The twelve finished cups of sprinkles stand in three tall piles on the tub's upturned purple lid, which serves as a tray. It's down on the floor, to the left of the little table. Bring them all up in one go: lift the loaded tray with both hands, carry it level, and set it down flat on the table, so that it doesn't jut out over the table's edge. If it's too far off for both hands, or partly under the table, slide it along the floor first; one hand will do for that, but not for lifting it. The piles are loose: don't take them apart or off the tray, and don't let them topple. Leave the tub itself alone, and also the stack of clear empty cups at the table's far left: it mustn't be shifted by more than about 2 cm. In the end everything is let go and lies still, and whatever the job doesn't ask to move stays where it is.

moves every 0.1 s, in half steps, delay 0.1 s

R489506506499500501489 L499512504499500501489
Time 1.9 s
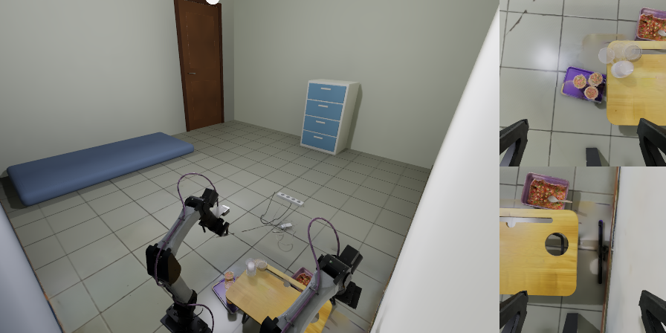C526 R577694383526588538582501442090 L465695462530587538581498442090

R477514511500500503489 L496526510496502501489
R455528520499500504483 L492552517493504504483
R436534524500502506488 L489572525490506504489
R436528521501506504494 L489572528490506504494
R439526521503510503489 L492572531490508501489
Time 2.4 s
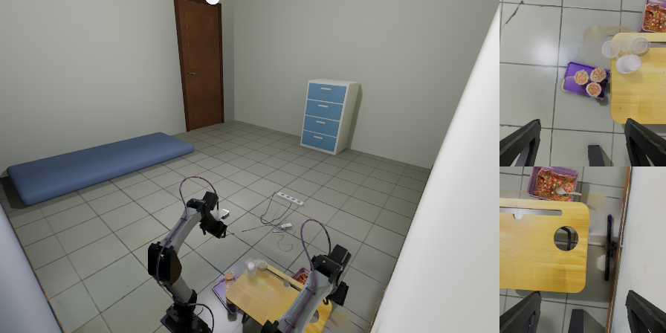C526 R569699387521590537584503445068 L463703464527590534581497441069

R442528524503512503489 L493572533492510500489
R438534528501512504494 L492578534492510500494
R438534528501512504489 L492582534490512501488
R439534527501514504489 L493580535490512501488
R441532526501514504494 L492580534492512500494
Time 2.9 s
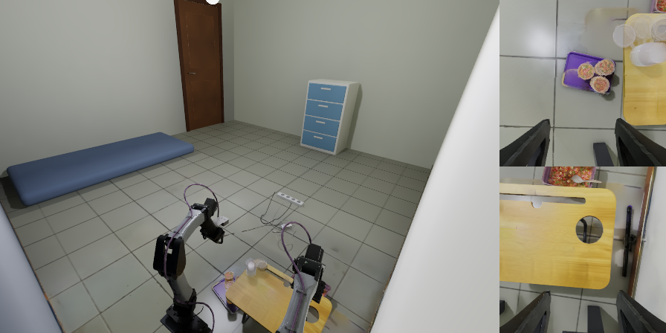C526 R554707393517592536584506446050 L460719470525593525579495439050

R439532527503514506492 L492580534492510500493
R439534527503514506492 L490582533492510500493
R439538530501514504500 L492580531490510501500
R439540530501514504500 L489582531489510500500
R439542533500514506500 L489584531489510500500
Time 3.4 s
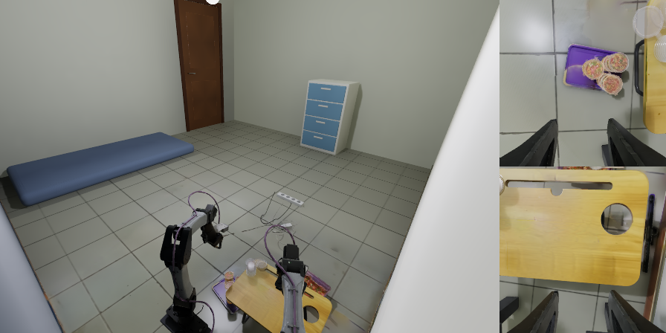C526 R538716399513593535583509445040 L457738477523596516576492435040

R441542531500514506500 L489584528489510500500
R441540534500514506500 L489586525489510500500
R438542534500514506500 L489586525487510499500
R438542534501512504500 L487586524486510500500
R438544534501512504500 L489584525486510500500
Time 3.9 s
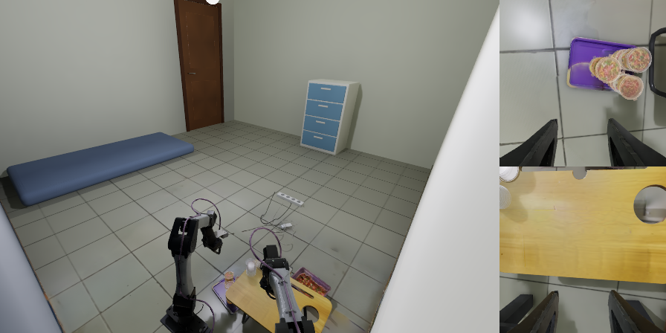C526 R523725406509594533581512442040 L454755484522597507573489432040

R439542533500512506500 L490580530487510499500
R438542534500512506500 L489572537490508499500
R436542533499510504500 L490574538490508499500
R435540534501510504500 L492576534489508500500
R435538537501510504500 L493578530486510500500
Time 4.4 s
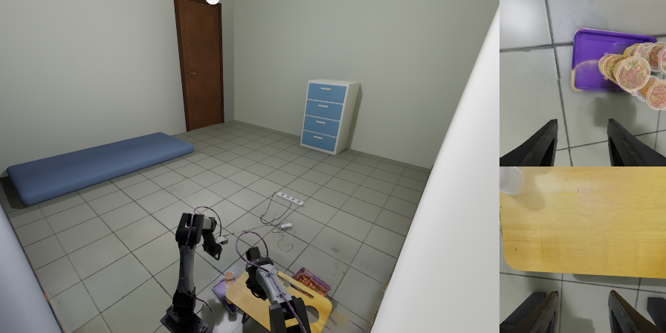C526 R511733411506595530579514440040 L452771489520598499570485430040

R434532541503510506500 L493580527484510501500
R434530544503508506500 L492582525483508503500
R431526544506508506500 L492580523482508501500
R453514533504506504500 L492556509484506501500
R458514528504506504500 L493548501483506503500
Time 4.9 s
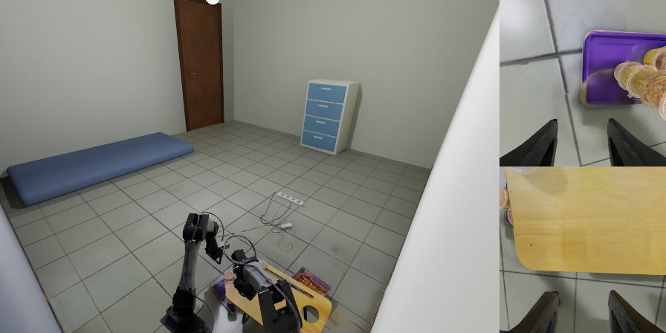C526 R497743417503596528577516439040 L453788497519598491566480428040

R462512527504506504500 L494540494483506503500
R458514526503504503500 L496544499483506503500
R459514521500504503500 L496544487480506503500
R468510518 L497538480477504503500
R476506516 L497528480480504503500
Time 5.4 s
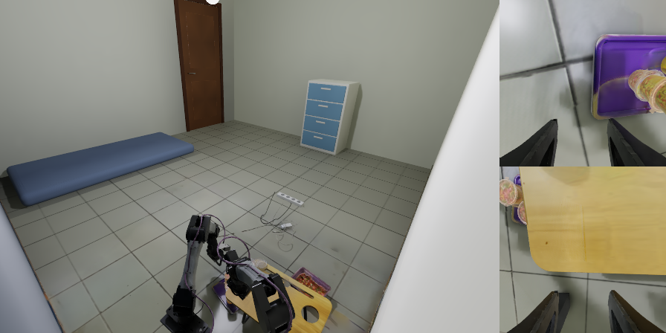C526 R490747421501596529576518437040 L453796501518598487564479426040

R477506511 L499522479482504501500
R479506510500502503500 L499520476482504501500
R479506510 L500522475482504501500
R482506510 L501522476482502501500
R482504510 L500520475482502501500
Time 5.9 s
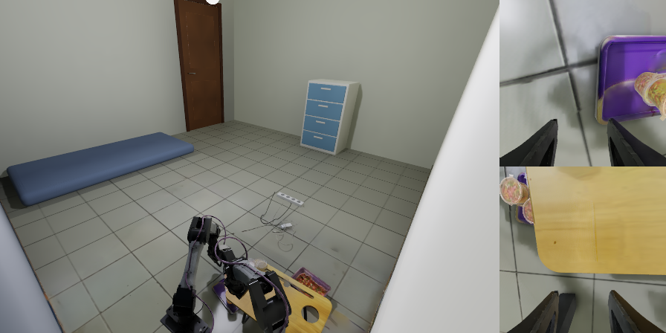C526 R487748422500596529574519436040 L453800502517597484563477426040

R484502507 L499514473483502503500
R489500503 L499510470484502501500
R493498501 L499506470484502501500
R494498503 L499506470486502503500
R496498501 L499506470486502503500
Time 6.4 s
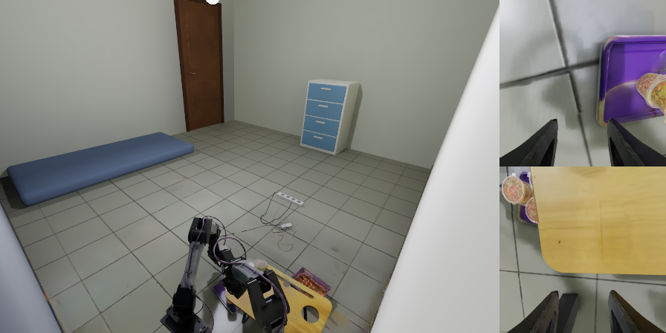C526 R485749423500596529574520436040 L453801503517597483563476426040

R496498501 L500506472486502503500
R497498500 L499506476487502501500
L499504482492500500500
R501502496 L497500489
R503502497 L499498496
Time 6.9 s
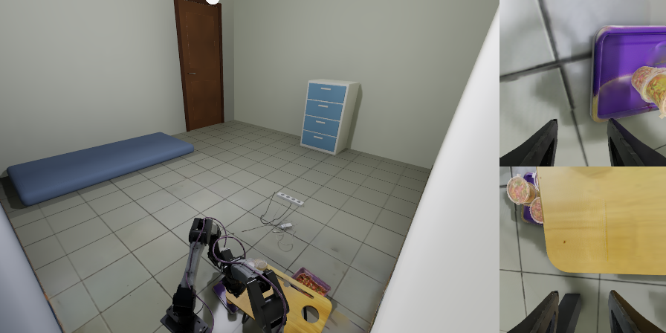C526 R484748424499595530574521436040 L453802500516596477563472427040

hold
hold
hold
hold
hold
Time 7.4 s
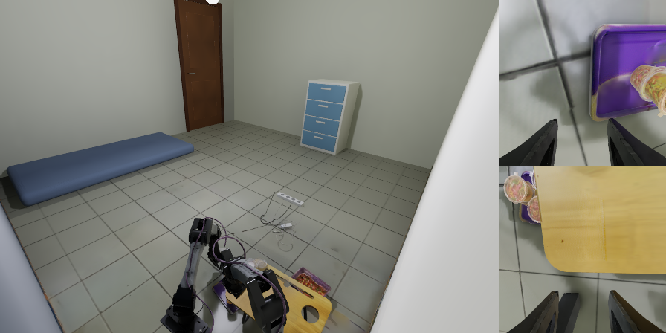C526 R484749424500596529574520436040 L453802499516596477563472427040

L504506496
L507510493
L514526486
L521538482
L528552477
L531558480
